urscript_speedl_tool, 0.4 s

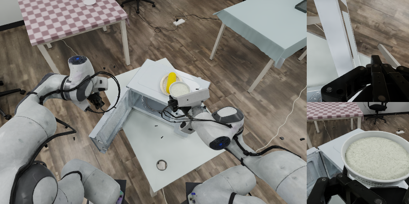R 134 715 526, -31 38 87, 94 -2 34, 85. L -286 844 530, -1 100 -1, -80 0 60, 0. Camera 1129, 1 83 56, 100 -2 0

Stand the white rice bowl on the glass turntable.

speedl(in_tool([-0.062, -0.107, 0.052, -0.35, 0.00, 0.16]), a=5) # right
rq_move(125) # right
speedl(in_tool([0.001, 0.001, -0.001, 0.00, 0.00, 0.00]), a=5) # left
rq_move(255) # left
